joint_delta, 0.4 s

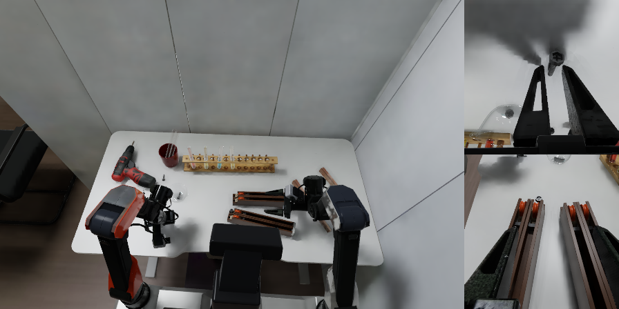R joints 6 122 -41 -39 74 -46, 329 -109 113, 4 97 -24, 100 -4 1, 64. L joints -11 106 -30 -1 4 158, 256 290 18, 20 3 -98, -21 98 -1, 15. Camera -92 4 1042, 56 3 -83, 8 -100 1

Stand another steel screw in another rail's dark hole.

R500500500500500500501 L500511506485500500501
